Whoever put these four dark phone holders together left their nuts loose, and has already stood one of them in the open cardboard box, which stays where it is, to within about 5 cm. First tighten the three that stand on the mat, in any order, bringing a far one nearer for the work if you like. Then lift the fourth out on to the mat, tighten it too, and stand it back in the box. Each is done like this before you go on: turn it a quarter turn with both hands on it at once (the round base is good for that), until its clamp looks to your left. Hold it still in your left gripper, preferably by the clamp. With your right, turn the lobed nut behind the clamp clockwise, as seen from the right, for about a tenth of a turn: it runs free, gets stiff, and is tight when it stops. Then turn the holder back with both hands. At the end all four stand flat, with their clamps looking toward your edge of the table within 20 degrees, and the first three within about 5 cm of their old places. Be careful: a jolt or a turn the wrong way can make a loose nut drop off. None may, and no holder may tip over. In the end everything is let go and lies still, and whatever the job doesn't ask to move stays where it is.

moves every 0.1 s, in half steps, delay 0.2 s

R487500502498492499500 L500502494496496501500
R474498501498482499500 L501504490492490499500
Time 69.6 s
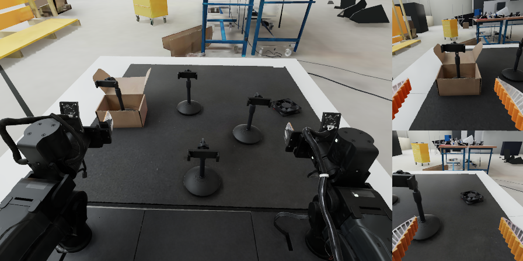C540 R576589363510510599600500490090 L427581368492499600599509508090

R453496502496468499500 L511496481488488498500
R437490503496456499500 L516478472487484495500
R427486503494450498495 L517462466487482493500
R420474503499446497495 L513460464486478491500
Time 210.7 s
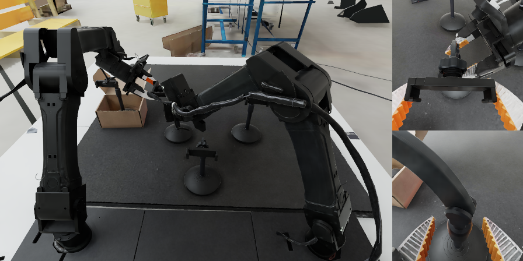C540 R481607411477552582596498528054 L466590410581558495493501400073

R496458488508448496500
R490444488511442500500
R486442486513438500500
R485444482513436500500
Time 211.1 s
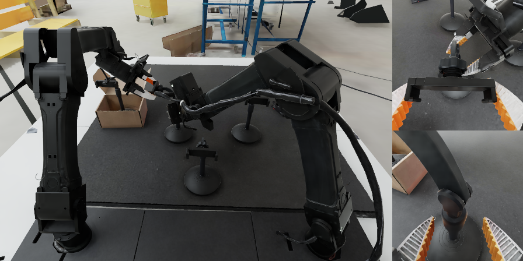C540 R484608409467556576590495543054 L466590410581558495493501400073

R484448479513436500505
R485450476513436500505
R484450473513436500500
R485452471511434500500
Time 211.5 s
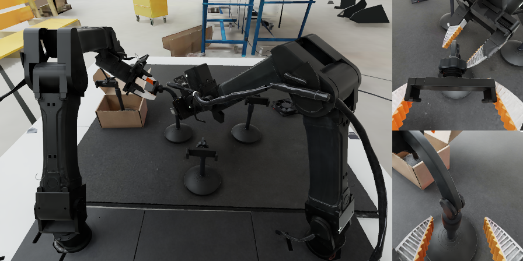C540 R484603409449555566576493564057 L466590410581558495493501400073

R480450472511434500500
R476440477512434502500
R471426481515434505500
R468428482514434507500
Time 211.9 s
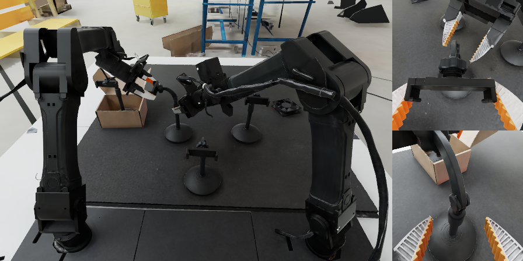C540 R485600408435555551557491582058 L466590410581558495493501400073

R471440481513434507500
R471456479509436505500
R475476480506440502500
R478486479502444501500
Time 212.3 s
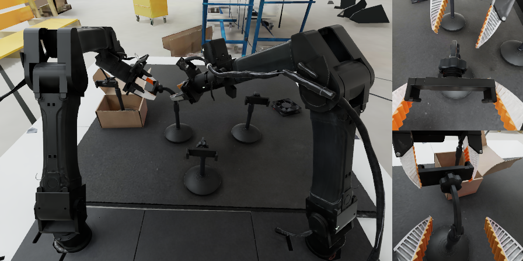C540 R481587409421548537533484593058 L466590410581558495493501400073

R483490483501456503500
R488492487501466504500
R493500485497476503500
R492506487495482502500
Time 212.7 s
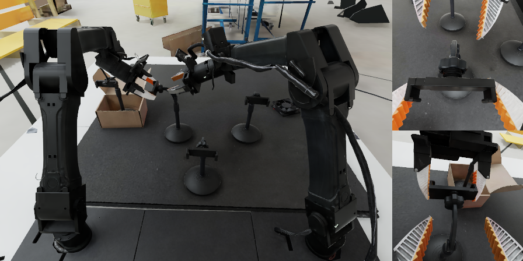C540 R479582410414546522514480597058 L466590410581558495493501400073

R493508489495486502500
R494510492495488502500
R494508494497490503500
R494506494497492503500
